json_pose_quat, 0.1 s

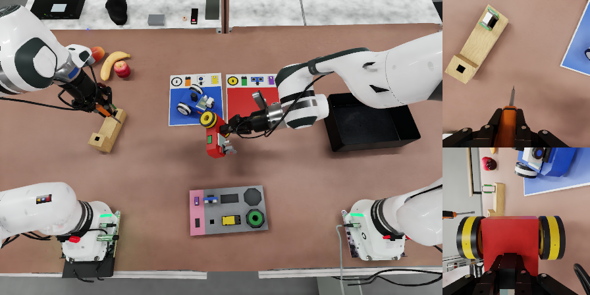R 311 18 165, -2 90 -43, 1 -43 -90, 19. L 340 426 256, -10 -13 -99, 35 -93 8, 21. Camera -56 18 936, 36 1 -93, 0 -100 -2
{"right": {"position": [0.311, 0.018, 0.165], "rotation": [0.535, -0.845, -0.008, 0.007], "gripper": 0.019}, "left": {"position": [0.340, 0.426, 0.256], "rotation": [0.053, 0.981, 0.175, -0.059], "gripper": 0.021}}

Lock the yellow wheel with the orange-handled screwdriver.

{"right": {"gripper": 0.000}, "left": {"position": [0.364, 0.330, 0.276], "rotation": [0.128, 0.918, 0.361, -0.098], "gripper": 0.000}}
